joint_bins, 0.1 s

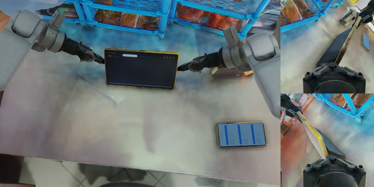R joints 8 53 -66 55 72 -41 -61, 570 -115 78, -5 77 -64, 65 -46 -61, 0. L joints 0 -47 52 -52 -58 42 69, 568 139 79, -5 -78 -62, -67 -44 60, 0. Camera 153 -28 1119, 29 3 -96, 11 -99 0

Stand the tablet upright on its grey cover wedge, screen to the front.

129 127 126 129 130 129 128 0 122 129 139 127 119 125 126 0
